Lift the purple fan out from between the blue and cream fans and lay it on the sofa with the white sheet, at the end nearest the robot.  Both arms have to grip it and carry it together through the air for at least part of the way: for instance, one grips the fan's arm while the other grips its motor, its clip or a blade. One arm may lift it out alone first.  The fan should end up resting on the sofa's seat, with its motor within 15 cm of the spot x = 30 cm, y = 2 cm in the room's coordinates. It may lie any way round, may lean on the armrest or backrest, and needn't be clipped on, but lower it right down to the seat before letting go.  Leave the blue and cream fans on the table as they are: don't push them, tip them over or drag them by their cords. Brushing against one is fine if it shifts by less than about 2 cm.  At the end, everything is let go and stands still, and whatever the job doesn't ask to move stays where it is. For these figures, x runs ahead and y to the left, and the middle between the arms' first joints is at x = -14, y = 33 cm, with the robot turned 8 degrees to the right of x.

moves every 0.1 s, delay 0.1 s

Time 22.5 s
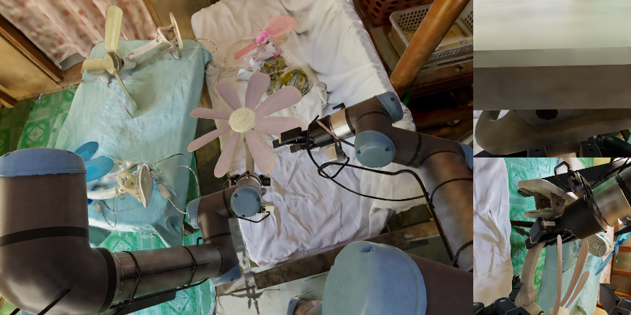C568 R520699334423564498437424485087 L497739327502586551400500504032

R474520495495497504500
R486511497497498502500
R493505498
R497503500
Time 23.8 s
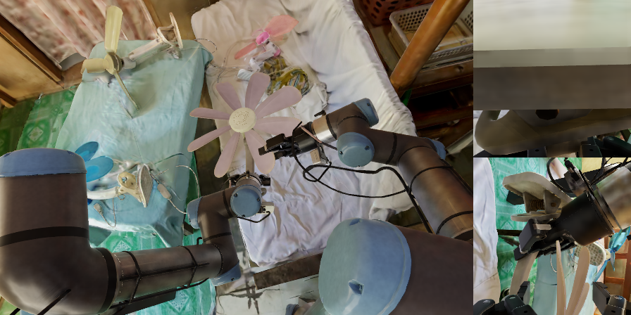C568 R509707332420559490442419488067 L497739327502586551400500504032

R498503500500500500460
R497503500500500500460
R497503500500500500460
R498503500500500500463
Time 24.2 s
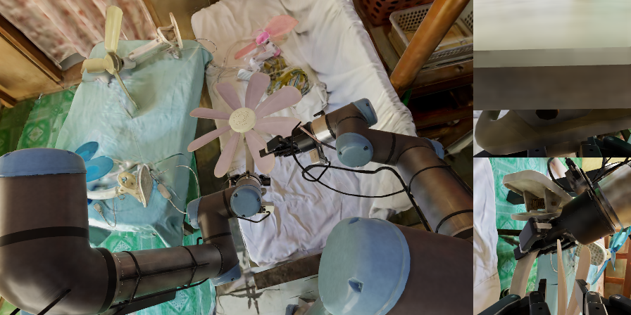C568 R509708333420559490442419488037 L497739327502586551400500504032

R498503499500500500477
R499502499500500500490
R499501499500500500492
R500501499500500500493
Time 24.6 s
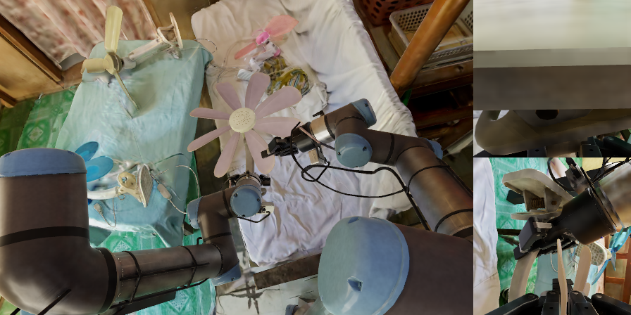C568 R508708333420559490442419488008 L497739327502586551400500504032

R500501499500500500493
R504505496500502500493 L504504499500502500490
R507508494500504500493 L508507497500504499490
R511511491500506500493 L512511495500506499490
R514513489501508499493 L515513493501507499490
R515514488501508499493 L516514493501508499490
